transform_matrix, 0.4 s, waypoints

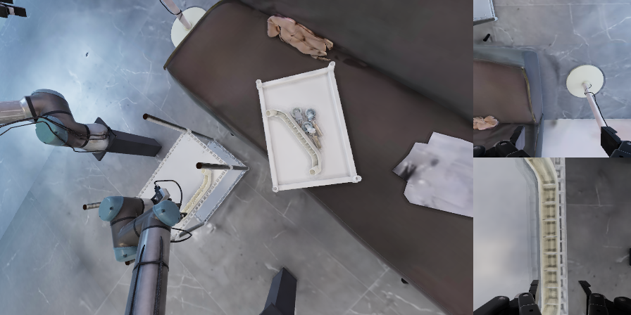R 63 -8 93, -2 -26 -96, -2 -96 26, 49. L 372 637 522, 47 0 -88, -2 100 -1, 88. Camera 515 -282 875, -15 28 -95, 62 -72 -31
right matrix: 1.000 -0.016 -0.015 0.063 -0.019 -0.965 -0.263 -0.008 -0.011 0.263 -0.965 0.093; gripper: 0.049
left matrix: -0.882 -0.020 0.472 0.372 -0.022 1.000 0.000 0.637 -0.472 -0.010 -0.882 0.522; gripper: 0.088

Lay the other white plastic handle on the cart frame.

right matrix: 0.858 -0.504 0.101 0.176 -0.489 -0.860 -0.144 -0.087 0.159 0.074 -0.985 0.214; gripper: 0.056
